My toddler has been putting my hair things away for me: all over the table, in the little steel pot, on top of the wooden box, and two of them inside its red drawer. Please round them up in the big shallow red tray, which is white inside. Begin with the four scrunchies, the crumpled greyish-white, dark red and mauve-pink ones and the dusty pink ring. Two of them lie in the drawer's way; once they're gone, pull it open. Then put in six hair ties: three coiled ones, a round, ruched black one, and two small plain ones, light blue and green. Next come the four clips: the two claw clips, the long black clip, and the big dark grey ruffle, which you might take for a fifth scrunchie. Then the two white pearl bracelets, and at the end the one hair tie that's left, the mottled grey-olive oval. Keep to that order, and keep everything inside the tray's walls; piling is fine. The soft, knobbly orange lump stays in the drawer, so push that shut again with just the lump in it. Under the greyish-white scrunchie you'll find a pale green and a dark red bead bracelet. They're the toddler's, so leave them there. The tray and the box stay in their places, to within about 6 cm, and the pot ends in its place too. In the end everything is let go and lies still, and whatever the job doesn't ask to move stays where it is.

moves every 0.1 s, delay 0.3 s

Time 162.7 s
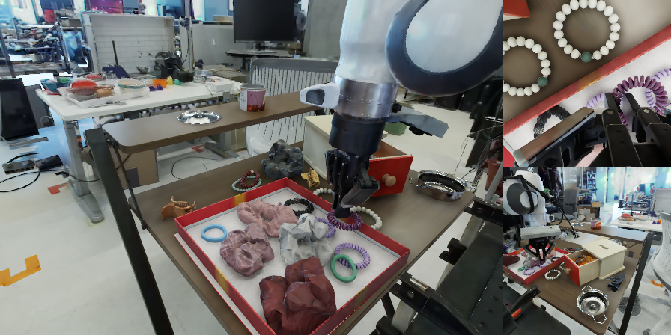C527 R544573354501600497516497401014e599416313

R492509511503501500514
R493509510503501500510
R494509508503501500510
R495508505
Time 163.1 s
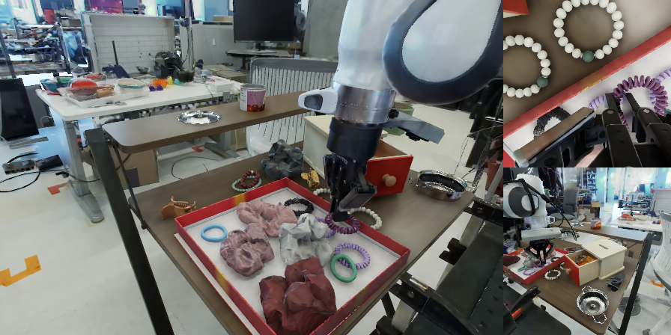C527 R543575355500600497516497401014e598418314

R497505502
R498502501
hold
R501497501
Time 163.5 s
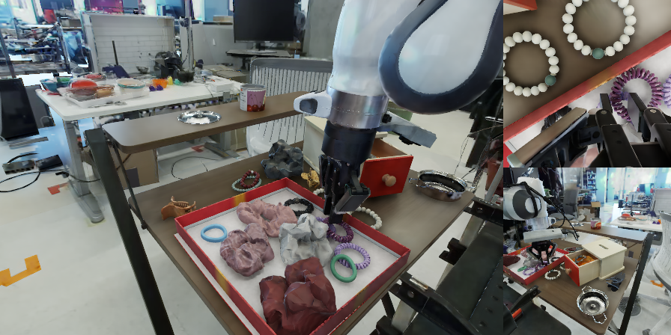C527 R542577357500600500515500401024e597420315

R502497500
R502498499
R502498499
R502498499
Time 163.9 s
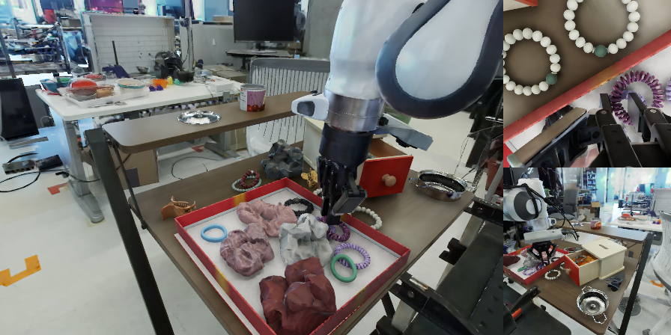C527 R541578357500600500515500401024e596421316

R502498499
R502498499
R502498499
R502498499
R502498499
R502498499
R502498498
R502498498
R501499498
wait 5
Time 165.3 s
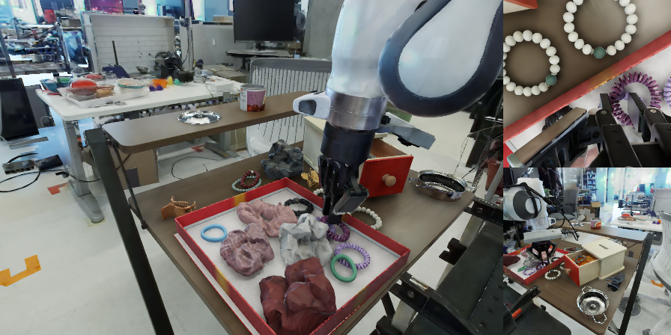C527 R541577357500600500515500401024e596420315

R499490501500501500500
R499479501501502500500
R499475504505511500506
R498475506508520499506
R494477517513529499513
R488479528516535500508
R479481547519538502514
R473482563520539503507
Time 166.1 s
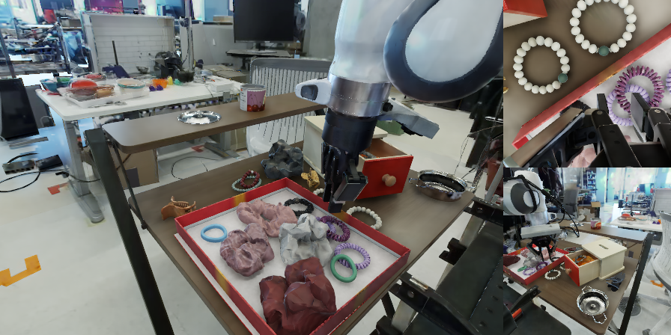C527 R541571360500600506503506400030e596417311

R468485577520538505513
R465490585520537506507
R466498585521537508513
R466503582521538509507
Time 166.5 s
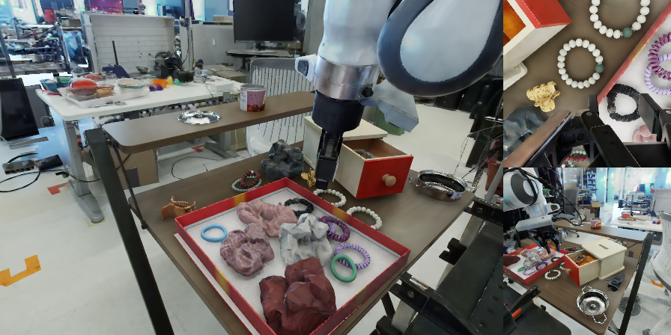C527 R537563372503597523466522409046e587415303

R466507575521535510512
R465508570520532511506
R470515559517525509508
R475520550514518507500
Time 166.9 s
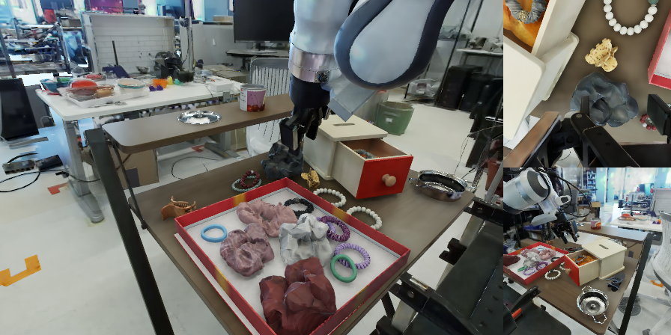C527 R531558395507592540432534434060e578422300

R481520534509511504500
R485517522506506502500
R487512513503503501500
R488508508
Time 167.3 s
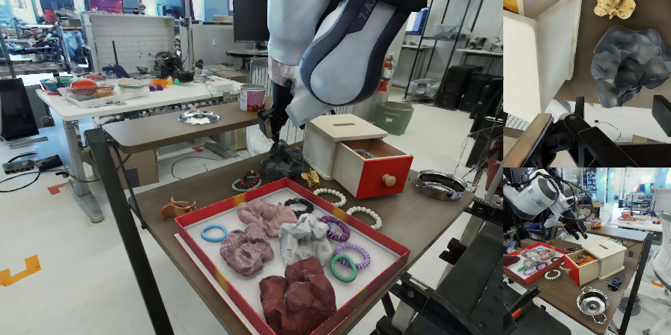C527 R526559410510585551416535459068e568434299

R489506505
R491506504
R493507503
R496506502
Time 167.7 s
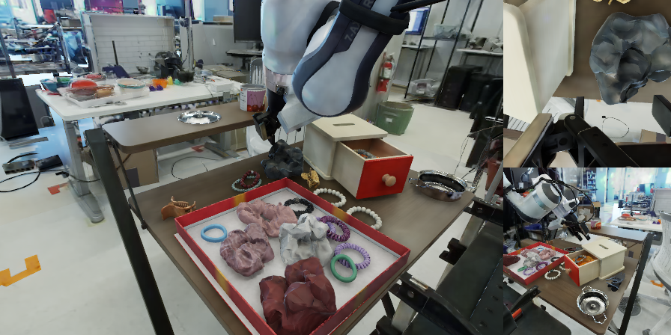C527 R524561413511584553414535463068e566439300

R499504501
hold
R502499500
R502497499
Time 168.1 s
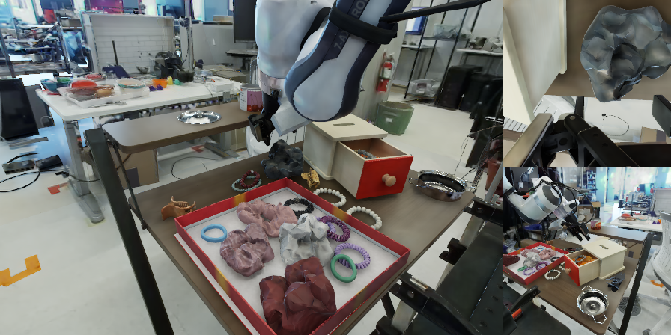C527 R522562414510584554413534463068e565441300

R502498499
R502498498
R501499498
R501499498
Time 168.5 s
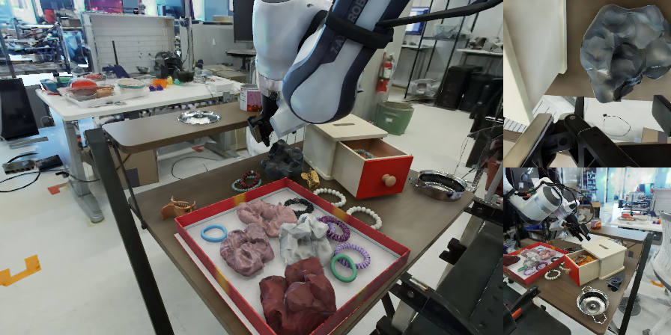C527 R522563415511583554414535464068e564442300

R501499498
R501499498
R501499498
R501505503
R502512508
R502520513
R502527517
R500530519
R498529520
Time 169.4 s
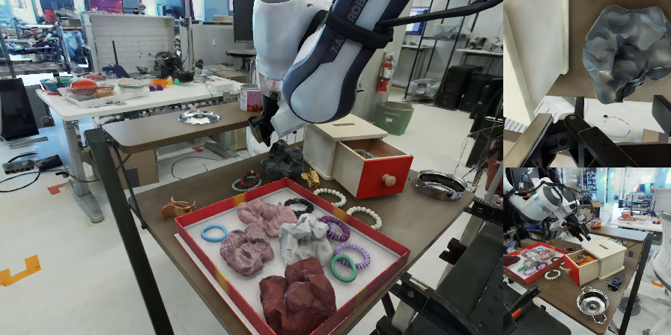C527 R523563415512583554414536464068e564443301

R496526518
R495523517
R494518513
R494513510
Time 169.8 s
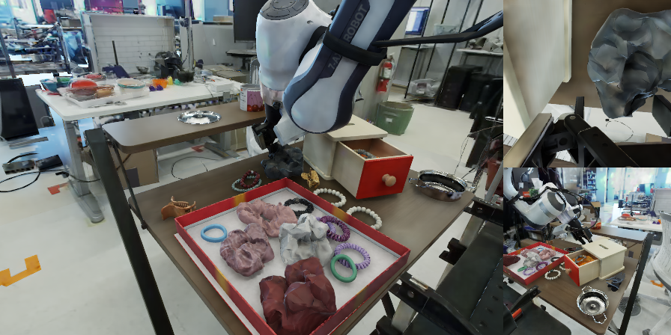C527 R525569418513584553414536464068e564447304

R494510508
R494508506
R495508505
R495508505
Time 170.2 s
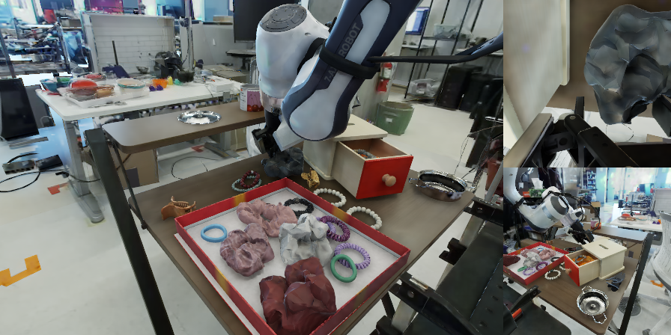C527 R525572420513583554414537464068e565451306

R497508505500499502460
R497506504501499501460
R498503503501499501460
R498501501501499501460
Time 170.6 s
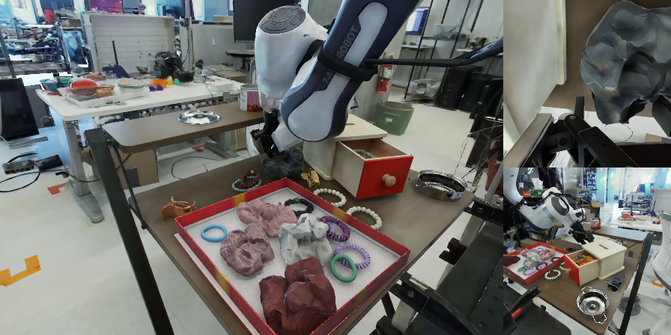C527 R524573421512584553414536464067e565452306

R498500500500499501460
R501504496500500500460
R501505494499500500475
R501502496500500500486
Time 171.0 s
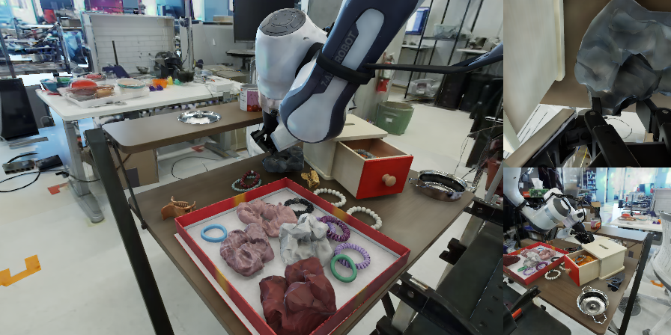C527 R524573423511583554414535464033e565453307

R501499497
R502498498
R502498498
R502498498
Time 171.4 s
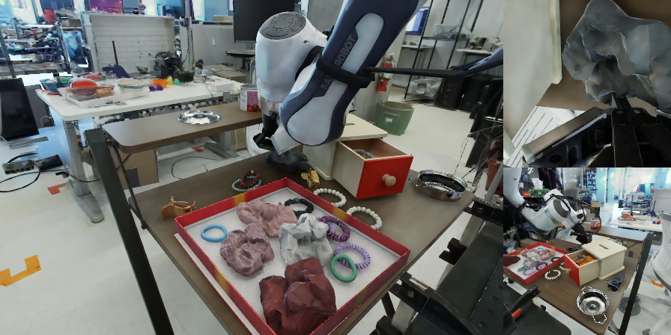C527 R523574422511583554414535463000e565454308

R502498498
R502498498
R502498498
R502498498
R502488499
R502479499
R502466499
R501457499
R501464499
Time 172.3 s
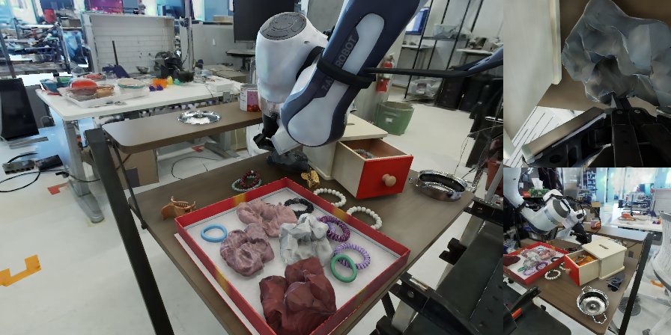C527 R523574422511583554414535463000e565453307

R502475498
R504487497498499497500
R504494498498499497500
R503497499499499497500
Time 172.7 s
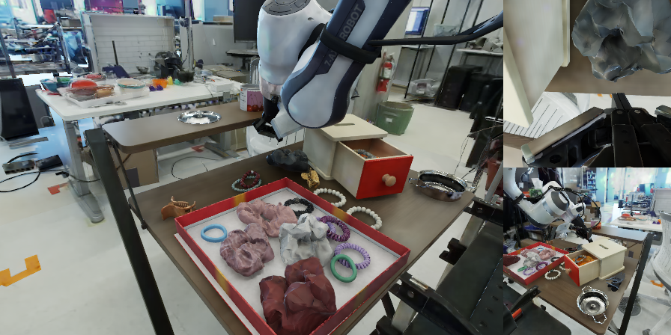C527 R523565422509583555413534464000e566448306

R501496499
R500496500
R499497500
R500498500
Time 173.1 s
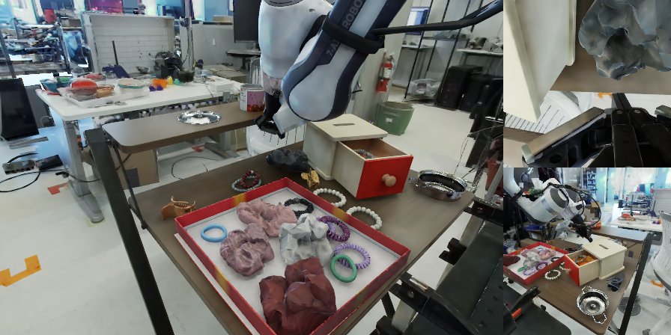C527 R524563422510583554413534464000e566445305

hold
hold
hold
hold
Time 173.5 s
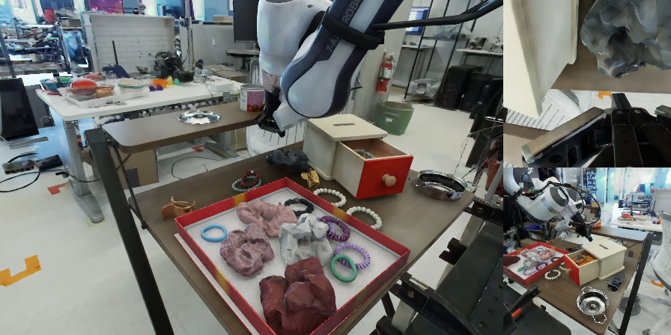C527 R524562422511583554414535463000e566445305

hold
hold
R499494499500497497514
R498489497500493493508
R495482483500488487520
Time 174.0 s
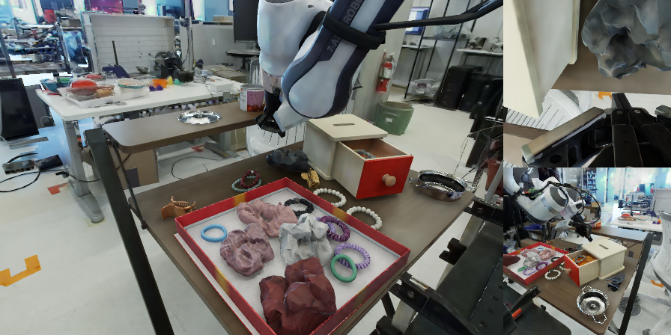C527 R524562422511583554414536463000e566444305

R492478470500484482510
R489480452500481477528
R488484440500478473519
R492497445500479473531
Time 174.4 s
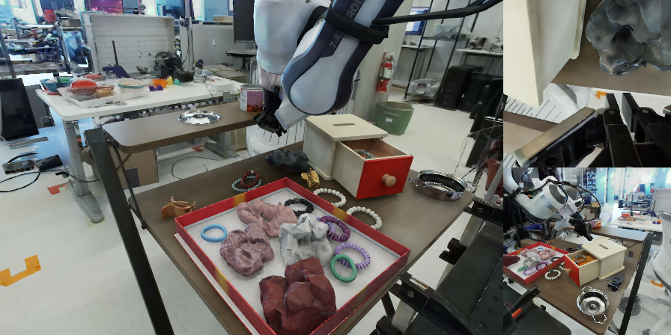C527 R523560420513582555420542457017e566443303

R496509457500480474522
R502518478500483478521
R505523495500485481511
R505518507501490487508
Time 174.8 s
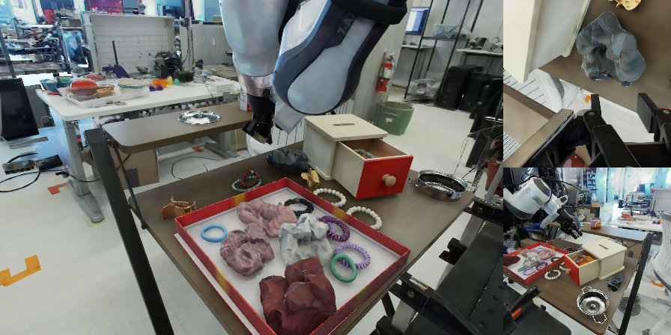C527 R518557403521579558443558442046e562438292

R502512511501494492500
R498506512502497496500
R495502512502498498500
R494500512502498499500
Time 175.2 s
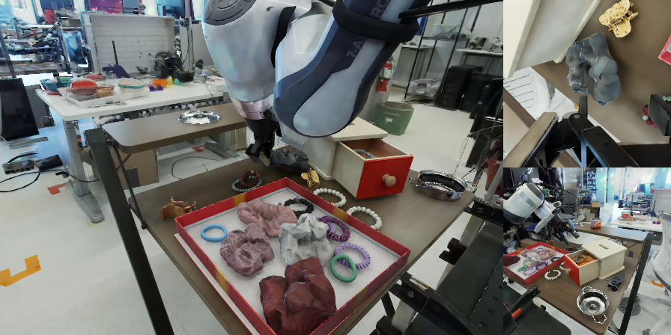C527 R519562397527576560462565434063e560439288

R494501512502498499500
R495502511
R497503508
R498503505
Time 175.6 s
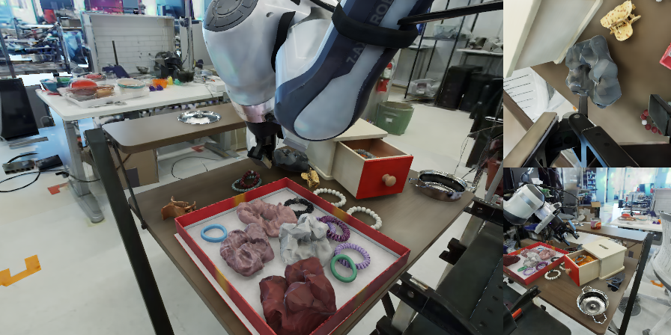C527 R520563398527575560464566434063e559440288

R499502502
hold
hold
hold
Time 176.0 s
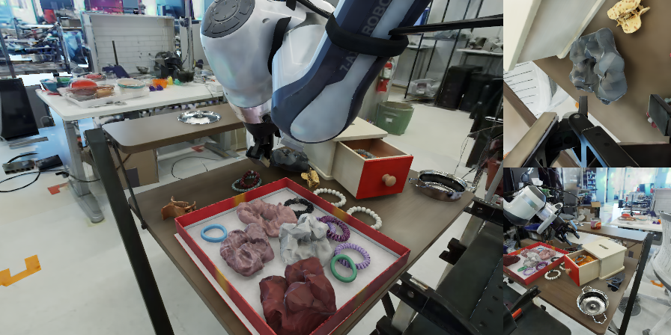C527 R519563400527574562466567434063e559442289

R501499498
R501499498
R501499498
R501499498
R501500498
R501500498
R503506502
R506512507
R507518511
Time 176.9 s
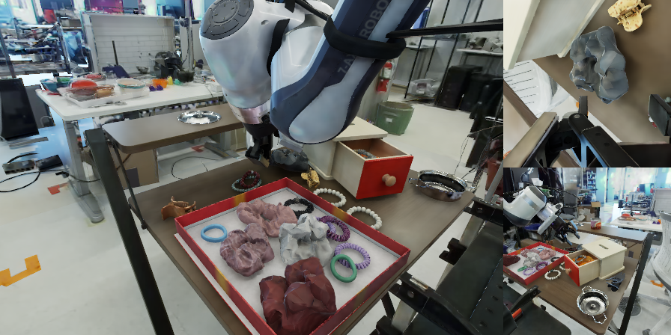C527 R518564400527574562466567435063e559443289

R507523515
R504525515
R500525515
R497522514
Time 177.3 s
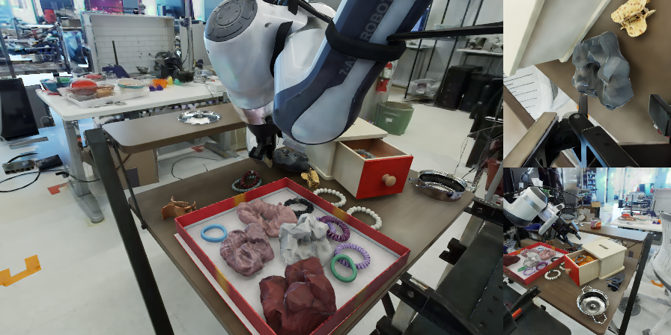C527 R521565402528574561465567435063e559444290

R495520512
R493516509
R492512506
R492509503
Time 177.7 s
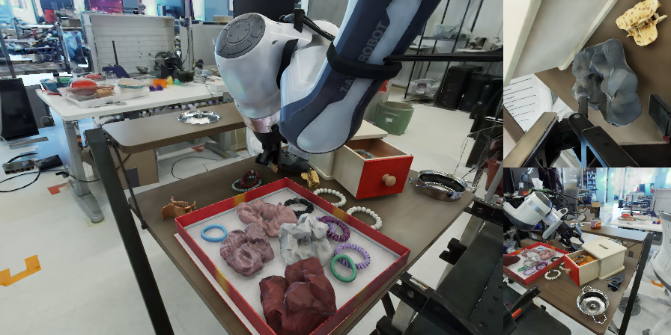C527 R524570406529574561465567435063e559447293

R492508502
R493508502
R493508502
R495507502500499501460
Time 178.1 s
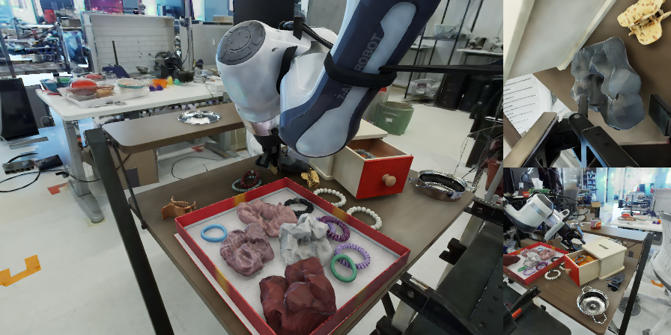C527 R524571407529574561465568435063e559449294

R497505502500499500460
R498503501500500500460
R499501500500500500460
R499499500500500500461
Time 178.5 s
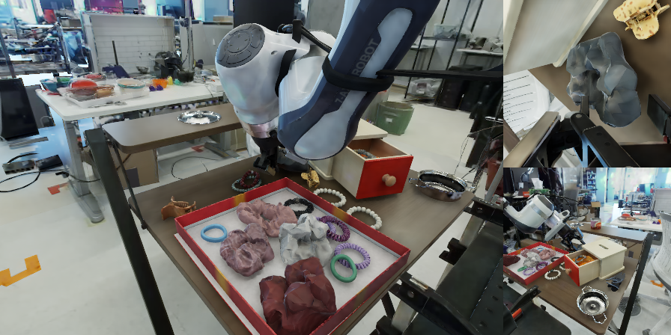C527 R523573407527574561465567434055e558450295

R500498500500500500471
R501499499500500500475
R501499499500500500476
R501499498500500500476
